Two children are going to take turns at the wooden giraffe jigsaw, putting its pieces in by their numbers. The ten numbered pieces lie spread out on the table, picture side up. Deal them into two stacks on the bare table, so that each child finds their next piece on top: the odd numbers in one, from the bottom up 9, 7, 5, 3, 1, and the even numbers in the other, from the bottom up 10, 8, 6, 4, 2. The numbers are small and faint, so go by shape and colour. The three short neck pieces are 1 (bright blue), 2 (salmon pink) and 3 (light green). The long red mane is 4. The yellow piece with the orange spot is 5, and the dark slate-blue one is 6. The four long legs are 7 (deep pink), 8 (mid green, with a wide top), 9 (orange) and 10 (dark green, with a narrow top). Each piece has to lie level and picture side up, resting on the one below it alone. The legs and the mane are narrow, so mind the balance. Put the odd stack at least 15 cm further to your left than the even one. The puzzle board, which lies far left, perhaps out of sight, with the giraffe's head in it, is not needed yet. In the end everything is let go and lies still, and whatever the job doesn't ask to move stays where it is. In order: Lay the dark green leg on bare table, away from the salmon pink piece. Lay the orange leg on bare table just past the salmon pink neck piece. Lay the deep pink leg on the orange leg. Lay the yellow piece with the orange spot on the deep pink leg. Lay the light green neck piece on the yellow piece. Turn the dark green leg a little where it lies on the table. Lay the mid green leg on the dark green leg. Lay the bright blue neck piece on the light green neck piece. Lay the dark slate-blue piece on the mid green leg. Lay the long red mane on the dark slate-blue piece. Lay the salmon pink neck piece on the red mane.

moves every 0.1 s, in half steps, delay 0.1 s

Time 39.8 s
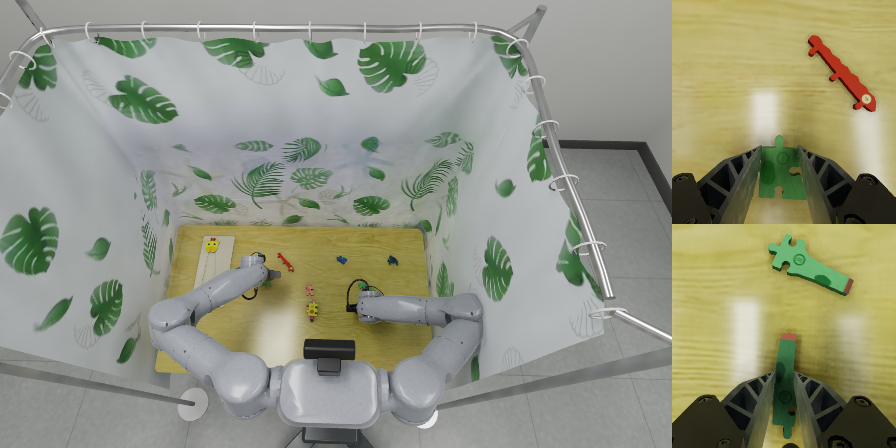C561 R527853346501597524600499500013e593753311 L429847376499595530600500502029e388746303

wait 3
R500504502500498500500
R498508502500496500500
R500512502
R502514500
R502510500 L504500496
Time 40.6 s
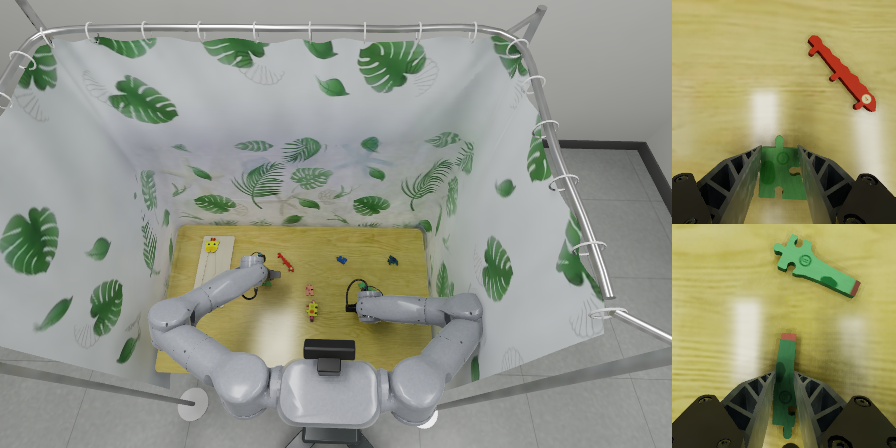C561 R526854347500597525600500502013e592753312 L429847376499595530600500502029e388746303

R502506500 L508500494
R502504500500498500515 L515500489
R502504500500498500515 L521500485
R504502500500500500509 L529500480
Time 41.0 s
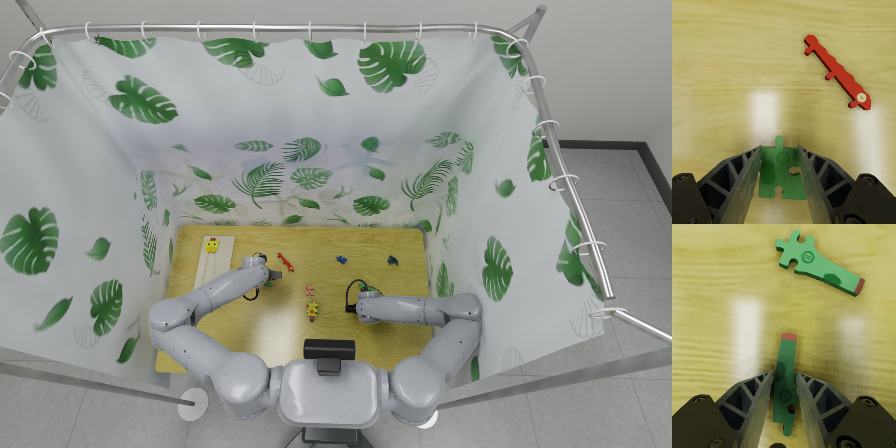C561 R526855347499597524600500503022e592753312 L430846376499595530600500502029e388746303

R502502500 L535500476
R502494500 L540500472
R500488500 L542498472
R500482506500494500509 L542498472
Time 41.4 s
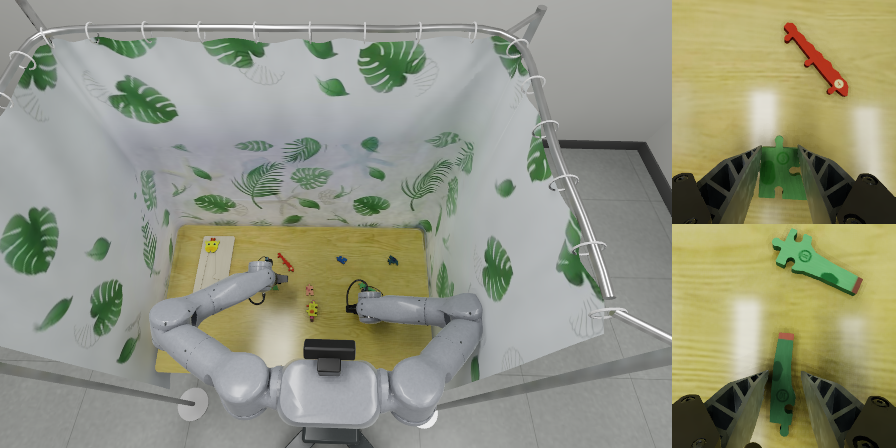C561 R526855346500597524600500502026e592753312 L437846371499595530600501503029e389746303

R501478512500490500509 L542498472
R503480520502482500505 L540498472
R503486522502476502500 L542496472
R509490526500470500500 L542496472
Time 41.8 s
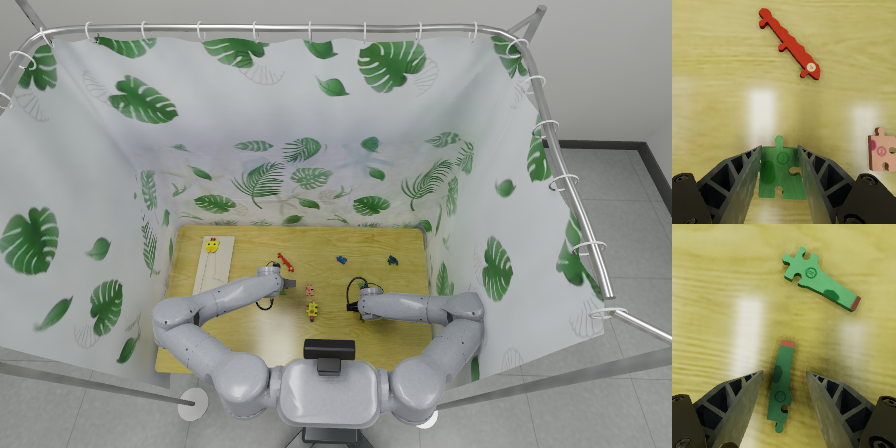C561 R526851348497597524599500513035e594750311 L445845366499595530600501503029e390747305

R514490531500466500500 L542498472
R514490535502466500500 L540498472
R514494533502466498500 L540498472498500498500e508520504
R512496533502464498500e504494496 L542498472e510522505
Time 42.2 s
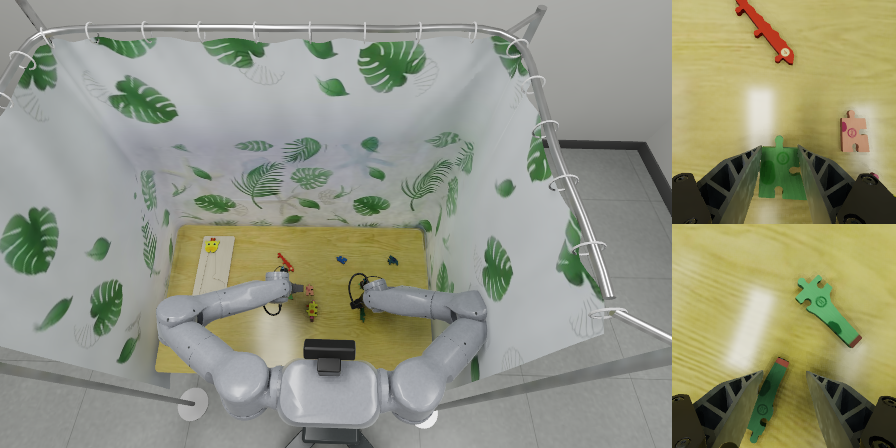C561 R528850354490597522592501539035e595747311 L452844362499595530600500503029e392749306

R512496533500464500500e504496498 L542500472
R512498531500466502500 L542500472
R514498533500466500500 L540500472
R512500531500466498500 L542502472
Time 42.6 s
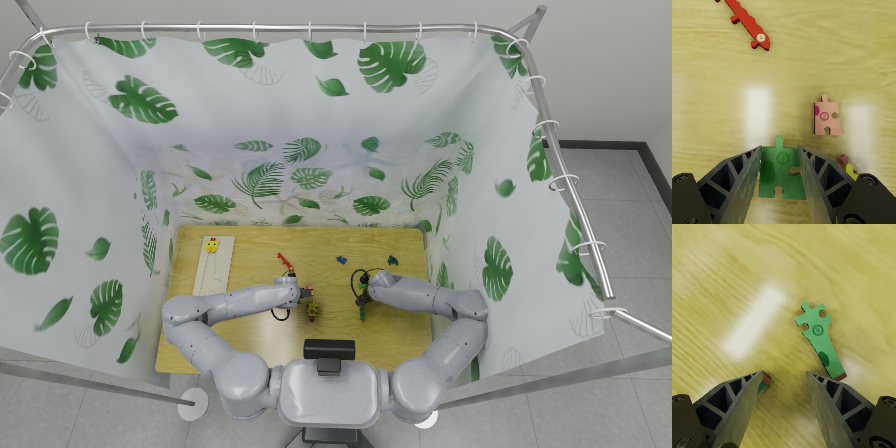C561 R529850359484597518578501563035e595745312 L460844357499595530600500503029e394752308

R510500533502466498500 L540502472
R507500520502480498500 L525502479
R507500518500484500500 L521506483
R503500516500478500500 L521508483
